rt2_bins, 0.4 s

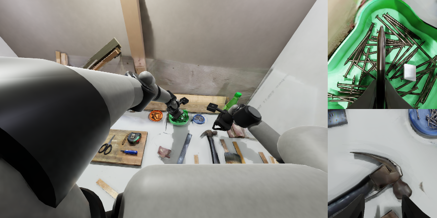R 420 -223 109, 20 25 -95, 79 -62 0, 34. L 559 -33 33, 25 -33 -91, -80 -60 0, 8. Base. Camera 65 62 612, 70 0 -72, 0 -100 0

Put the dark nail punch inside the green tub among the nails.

0 128 128 128 128 128 128 155 128 126 128 128 127 127 253 128 128 128
